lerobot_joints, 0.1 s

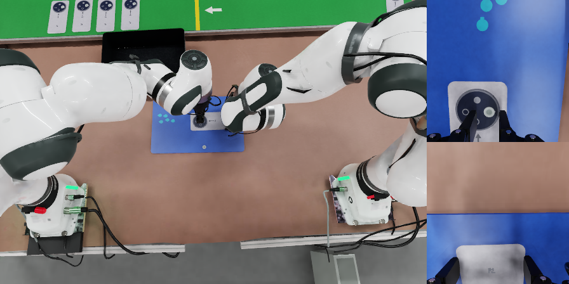R joints 52 25 11 -139 54 178 98, 259 -78 9, 0 28 -96, -100 -1 0, 73. L joints -92 31 29 -121 -27 147 -134, 273 23 33, -1 0 -100, 100 1 -1, 28. Camera -158 -8 1029, 31 -1 -95, -4 -100 0
{"right_j1.pos": 52.3, "right_j2.pos": 24.5, "right_j3.pos": 11.1, "right_j4.pos": -138.8, "right_j5.pos": 54.4, "right_j6.pos": 177.9, "right_j7.pos": 98.5, "right_grip.pos": 82, "left_j1.pos": -92.4, "left_j2.pos": 31.3, "left_j3.pos": 29.1, "left_j4.pos": -120.8, "left_j5.pos": -26.6, "left_j6.pos": 146.8, "left_j7.pos": -134.2, "left_grip.pos": 31}

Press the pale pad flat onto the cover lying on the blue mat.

{"right_j1.pos": 52.3, "right_j2.pos": 24.5, "right_j3.pos": 11.1, "right_j4.pos": -138.8, "right_j5.pos": 54.4, "right_j6.pos": 177.9, "right_j7.pos": 98.5, "right_grip.pos": 67, "left_j1.pos": -92.7, "left_j2.pos": 31.4, "left_j3.pos": 29.4, "left_j4.pos": -121.0, "left_j5.pos": -25.9, "left_j6.pos": 146.6, "left_j7.pos": -134.7, "left_grip.pos": 31}
